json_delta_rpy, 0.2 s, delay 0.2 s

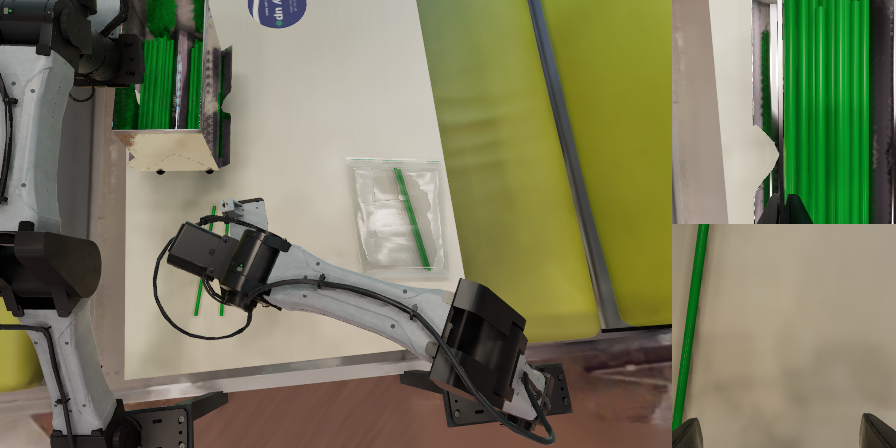R 243 84 83, 27 7 -96, 12 -99 -4, 60. L 541 256 182, 40 -2 -92, -6 -100 0, 3. Camera 91 11 832, 27 -8 -96, -10 -99 5

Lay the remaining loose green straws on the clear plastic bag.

{"right": {"position": {"x": -3.1, "y": 17.1, "z": 0.0}, "rotation": {"roll": 0.3, "pitch": -1.1, "yaw": -0.2}, "grip": 0.68}, "left": {"grip": 0.00}}
